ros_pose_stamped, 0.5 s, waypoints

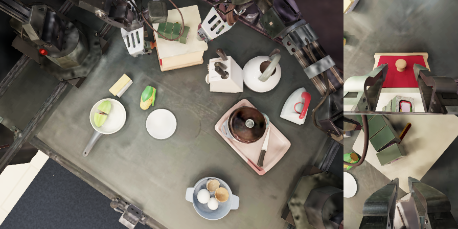R 220 106 150, -19 41 -89, 96 -12 -26, 14. L 145 250 81, 26 -28 -92, 73 69 0, 47. Camera -101 1 726, 14 9 -99, 53 -84 0
right_pose: {position: {x: 0.2199, y: 0.1064, z: 0.1501}, orientation: {x: -0.745, y: -0.626, z: -0.060, w: 0.222}}
right_gripper: {position: 0.0139}
left_pose: {position: {x: 0.1450, y: 0.2500, z: 0.0808}, orientation: {x: 0.388, y: 0.900, z: -0.079, w: 0.180}}
left_gripper: {position: 0.0469}

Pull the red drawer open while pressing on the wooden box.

right_pose: {position: {x: 0.2198, y: 0.1058, z: 0.1348}, orientation: {x: -0.744, y: -0.628, z: -0.059, w: 0.222}}
right_gripper: {position: 0.0000}
left_pose: {position: {x: 0.1486, y: 0.2467, z: 0.0648}, orientation: {x: 0.384, y: 0.903, z: -0.078, w: 0.177}}
left_gripper: {position: 0.0463}
